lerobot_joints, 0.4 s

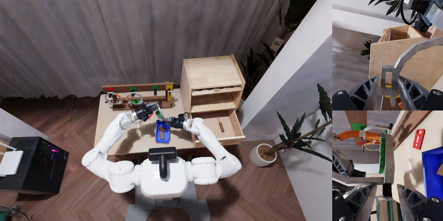R joints -80 -44 63 -107 135 37 -16, 411 -21 190, 36 90 -25, -8 -24 -97, 33. L joints 56 -40 -43 -94 19 -35 -4, 497 30 295, 40 -92 3, -19 -11 -98, 26. Camera -148 -15 1333, 50 -2 -87, -6 -100 -1
{"right_j1.pos": -80.0, "right_j2.pos": -43.9, "right_j3.pos": 62.6, "right_j4.pos": -107.1, "right_j5.pos": 134.9, "right_j6.pos": 36.7, "right_j7.pos": -16.4, "right_grip.pos": 38, "left_j1.pos": 55.6, "left_j2.pos": -40.5, "left_j3.pos": -43.2, "left_j4.pos": -94.2, "left_j5.pos": 19.2, "left_j6.pos": -34.8, "left_j7.pos": -4.5, "left_grip.pos": 30}

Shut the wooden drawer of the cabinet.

{"right_j1.pos": -83.3, "right_j2.pos": -39.3, "right_j3.pos": 65.8, "right_j4.pos": -109.0, "right_j5.pos": 136.9, "right_j6.pos": 38.0, "right_j7.pos": -14.4, "right_grip.pos": 36, "left_j1.pos": 55.7, "left_j2.pos": -40.4, "left_j3.pos": -43.3, "left_j4.pos": -94.1, "left_j5.pos": 19.2, "left_j6.pos": -34.6, "left_j7.pos": -4.5, "left_grip.pos": 0}
